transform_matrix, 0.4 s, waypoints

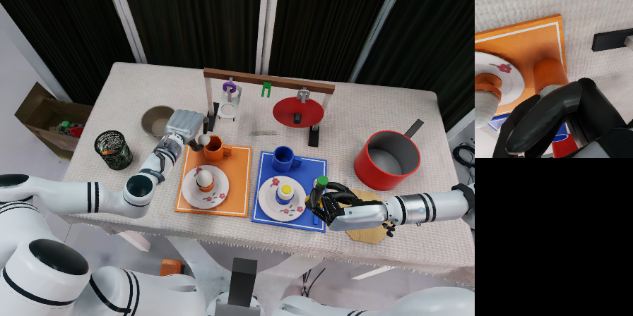R 288 -141 214, 66 52 -54, -65 76 -7, 20, tips -21 102 112, -40 119 134, -37 79 86, -44 88 62, -63 86 55. L 439 164 96, 13 -44 -89, 98 -8 18, 33, tips 5 92 116, 25 121 142, 24 83 82, 40 84 70, 57 81 61. Camera 5 1 834, 47 7 -88, 15 -99 0
right matrix: -0.377 -0.647 0.663 0.288 -0.394 0.759 0.518 -0.141 -0.838 -0.066 -0.541 0.214; gripper: 0.020; thumb: -0.021 0.102 0.112; index: -0.040 0.119 0.134; middle: -0.037 0.079 0.086; ring: -0.044 0.088 0.062; little: -0.063 0.086 0.055
left matrix: 0.150 0.981 0.126 0.439 0.895 -0.081 -0.438 0.164 -0.420 0.179 -0.890 0.096; gripper: 0.033; thumb: 0.005 0.092 0.116; index: 0.025 0.121 0.142; middle: 0.024 0.083 0.082; ring: 0.040 0.084 0.070; little: 0.057 0.081 0.061

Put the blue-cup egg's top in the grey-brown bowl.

right matrix: -0.377 -0.648 0.662 0.288 -0.394 0.759 0.518 -0.141 -0.838 -0.065 -0.541 0.214; gripper: 0.000
left matrix: -0.164 0.942 0.292 0.503 0.825 0.293 -0.483 0.292 -0.541 0.162 -0.825 0.073; gripper: 0.000
